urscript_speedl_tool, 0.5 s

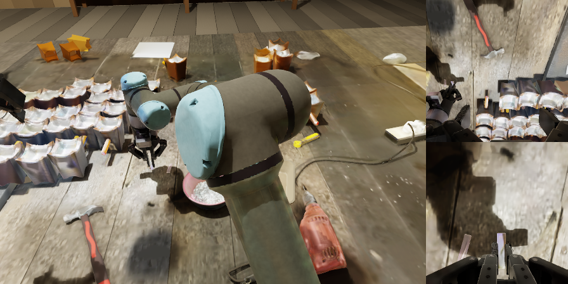R -218 661 719, 0 100 0, -98 0 -19, 11. L -414 298 448, -5 89 45, -99 0 -12, 87. Camera 713, 0 62 78, 100 0 0

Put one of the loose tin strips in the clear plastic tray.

speedl(in_tool([0.005, -0.123, -0.022, 0.00, 0.00, 0.13]), a=5) # right
rq_move(255) # right
speedl(in_tool([0.000, 0.000, 0.000, 0.00, 0.00, 0.00]), a=5) # left
rq_move(1) # left
